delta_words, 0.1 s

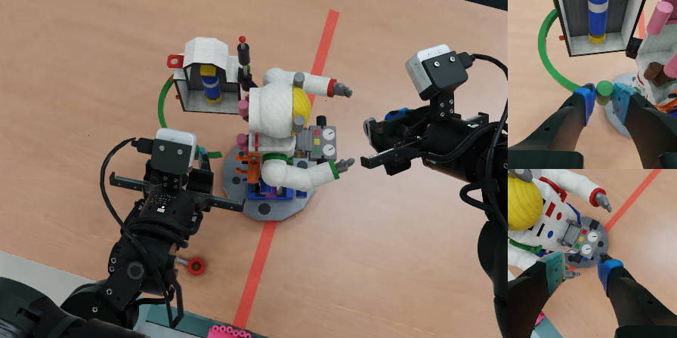R 152 605 255, -45 72 53, 88 25 41, 25. L -79 686 248, 18 52 84, 98 0 -21, 12. Camera 912, 0 95 31, 100 0 0

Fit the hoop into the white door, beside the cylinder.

R right 0 open 1 L left 8 up 2 away 2 tipaway 1 cw 3 close 12
